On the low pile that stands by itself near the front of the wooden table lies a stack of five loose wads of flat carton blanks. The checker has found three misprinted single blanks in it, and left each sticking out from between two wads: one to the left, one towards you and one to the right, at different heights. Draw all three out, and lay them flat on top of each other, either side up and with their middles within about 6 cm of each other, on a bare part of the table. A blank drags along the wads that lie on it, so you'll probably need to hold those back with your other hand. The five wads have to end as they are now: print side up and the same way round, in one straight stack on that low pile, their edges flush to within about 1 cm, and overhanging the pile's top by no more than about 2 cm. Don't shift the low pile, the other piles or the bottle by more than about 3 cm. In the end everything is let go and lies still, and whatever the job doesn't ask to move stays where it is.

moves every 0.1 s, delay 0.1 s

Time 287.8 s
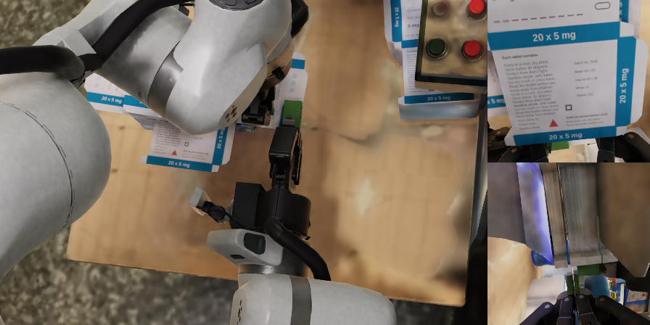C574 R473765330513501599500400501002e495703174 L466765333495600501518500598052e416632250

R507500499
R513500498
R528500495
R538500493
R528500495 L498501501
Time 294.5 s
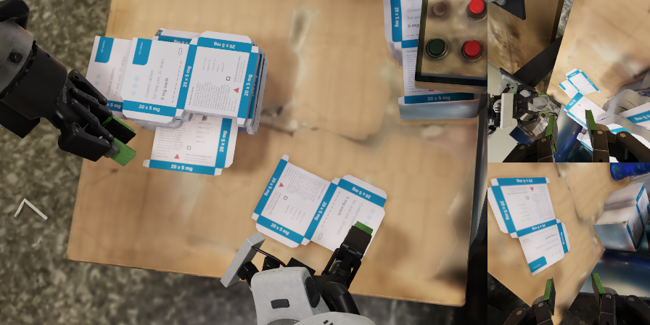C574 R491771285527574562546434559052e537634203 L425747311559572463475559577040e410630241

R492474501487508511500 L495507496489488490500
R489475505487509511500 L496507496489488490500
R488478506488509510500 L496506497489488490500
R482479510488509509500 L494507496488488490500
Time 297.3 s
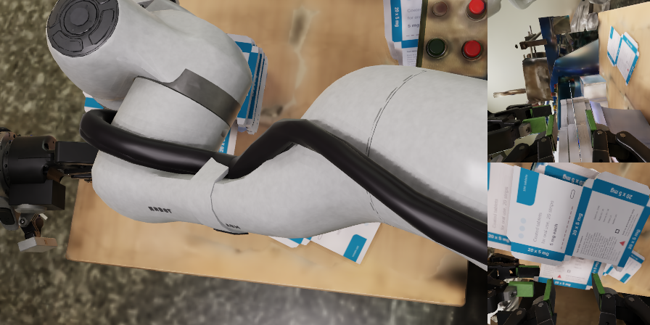C574 R440748318500600499598500517052e537642259 L428757311600501500499600501040e373647265

R497499501
hold
hold
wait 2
R500510501 L512501498499500500486
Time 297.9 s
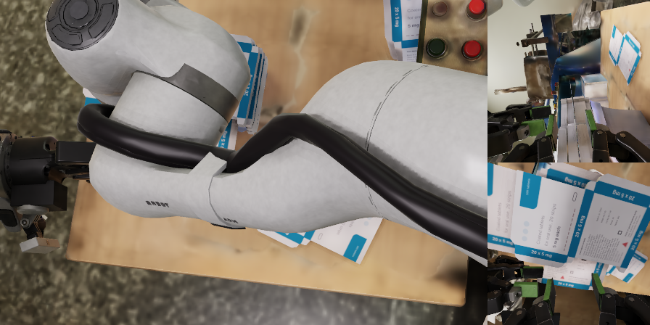C574 R439748318500600499599501517052e537643260 L428757311600500500500600501040e373648266

R501520501 L524502497499500500486
R501527500 L531502499500500500489
R501524501 L529501501
R501511503 L520501503
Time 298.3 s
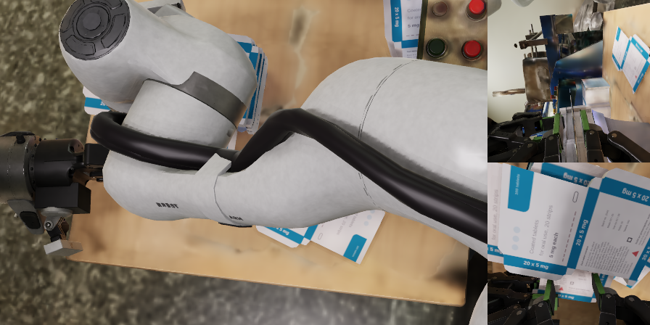C574 R440757318500600499599501517052e536645262 L439758310600500499500600500026e376647267

R501503506 L516502503
R501498505 L508501502500500500474
L503500501500500500474
L500500501500499500478
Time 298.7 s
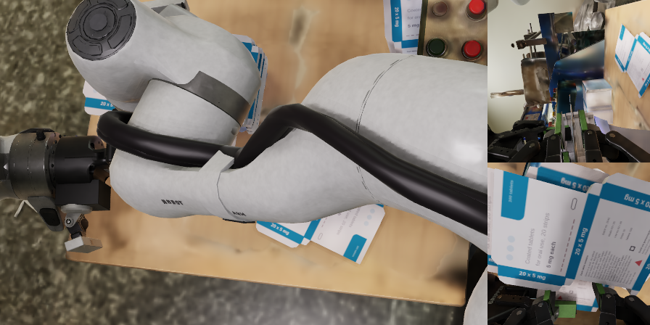C574 R440757320499600499599501517052e535645263 L443758310600500499500600500017e378647268

L500500501500499500488
hold
hold
hold
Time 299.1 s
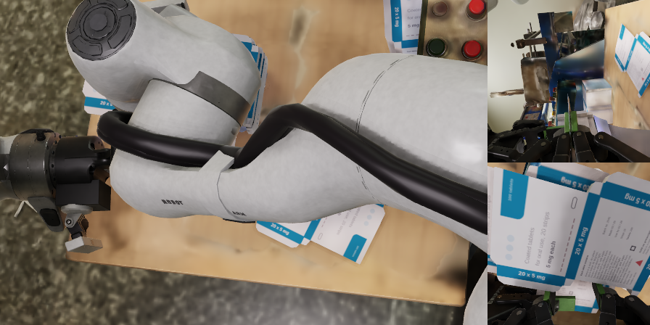C574 R440757320500600499599501517052e535646263 L443758311600500500500600500002e378647268

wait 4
L499500493
L498500486
L496500472
L495500463
L496499473
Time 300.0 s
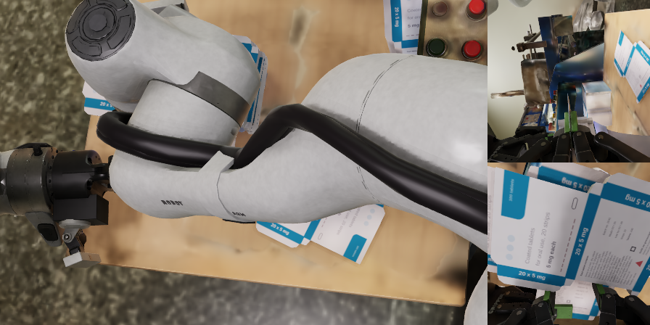C574 R440757319500600499599501517052e536645263 L441758302600500501500600500002e378645265

L497499474
L497500469
L496500468
L495499470
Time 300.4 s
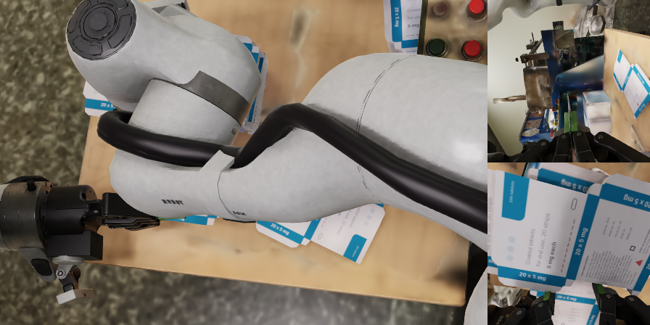C574 R440757320500600499599501517052e536645264 L440758291600500501500600500002e378643262

L495500469
R499500497 L496500469
R499500495 L496500476
R499485495 L513501488500503502498
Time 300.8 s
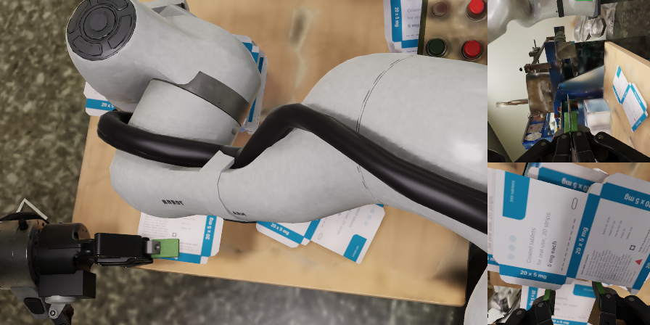C574 R440757319499600499599501517052e536645263 L438758282600500501500600500002e378641259

R499469497500498500500 L529502493500505502498
R500462498 L537502497501505503498
R499478502499493500500 L535504498501504502498
R497494508499489500500 L533505496500503502498
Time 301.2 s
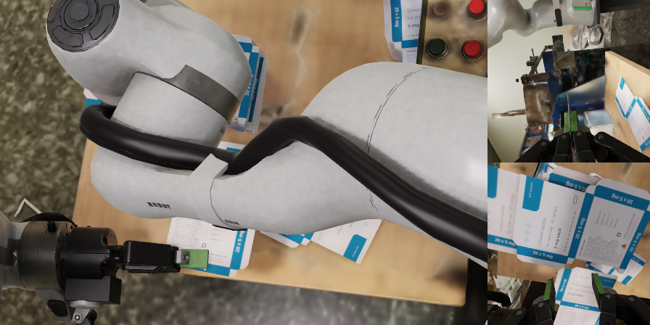C574 R440745319500600500597500523052e537643260 L451759279600502495498600501002e384640260

R496500510499489500500 L533505495500503502498
R495496510499488500500 L533508496500502503498
R495495509499488500500 L533509497500502503498
R496496510499489499500 L533509496500502503498
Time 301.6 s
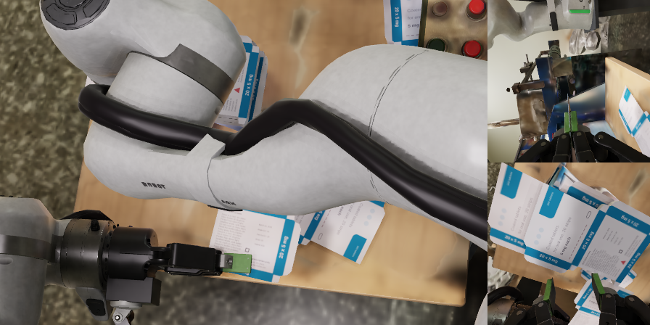C574 R438745323499600500593501537052e536644262 L462761277599505492495600501002e390639263

R496497511499487499500 L529517501500501508498
R495496511500486500500 L525525505501500513498
R496496509500490500500 L519519504501500511498
R497496510499488500500 L512519506501499511498
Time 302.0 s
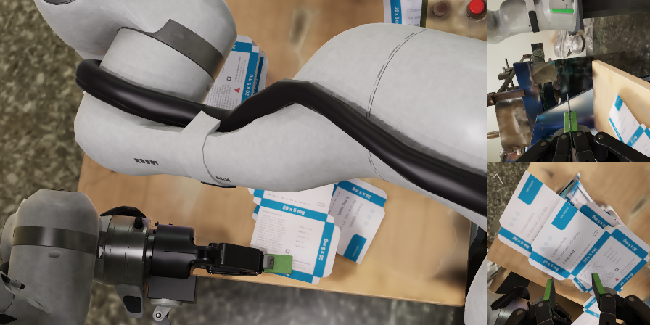C574 R437744328500600500584500554052e535647266 L474768277598518491482598502002e397639265

R495495512499484500500 L505526510501498514498
R494495514499485500500 L507529511501499516498
R495497511499487500500 L509523509500500513498
R496497508499490500500 L504518508500499510498
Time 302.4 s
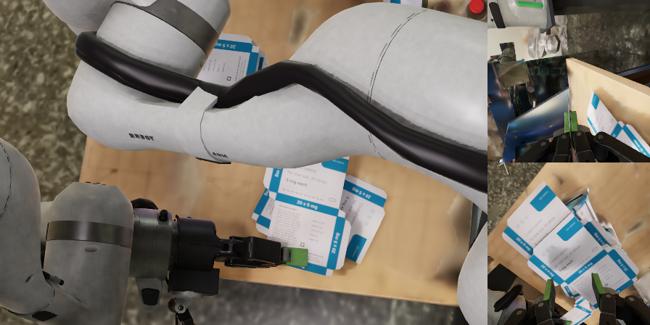C574 R435742334500600500571500570052e535650269 L477778281593537493463593503002e404638264

R498497505500494500500 L502511504500499505498
R498497503500495500500 L504509501
R498498503499494500500 L506509500500500501498
R498499504499495500500 L505511501
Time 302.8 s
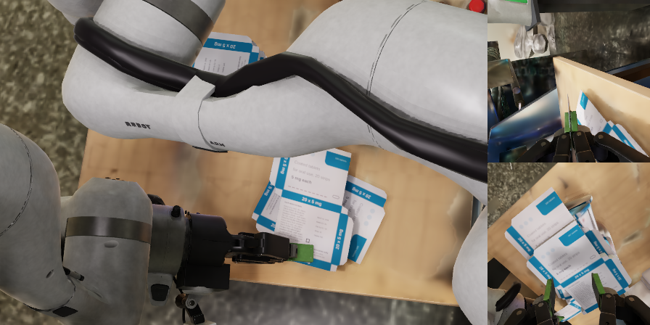C574 R434741336500600500563500578052e534652271 L478783283590544494456590502002e405639266

R498499504499496500500 L505509500
R497499502500496500500 L504508501500501501498
R498498502500496499500 L504508501
R498498503499496499500 L505507501
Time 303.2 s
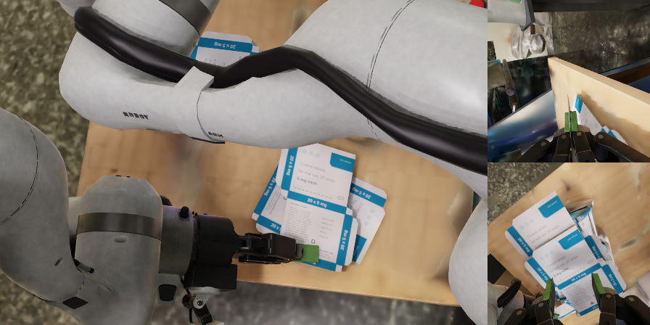C574 R434741338500600500559500581052e533653273 L479786283589545494455589503002e404641270

R498499502499497500500 L503506500
Re498500499 L501504500
L500502500
R500499498
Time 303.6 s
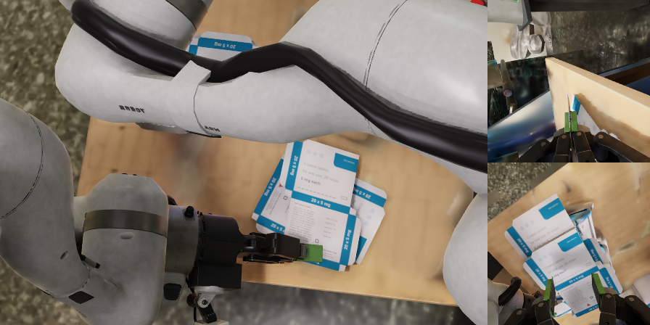C574 R433741339500600499556500583052e533654273 L480788283589545494455589503002e404642272

hold
hold
hold
hold
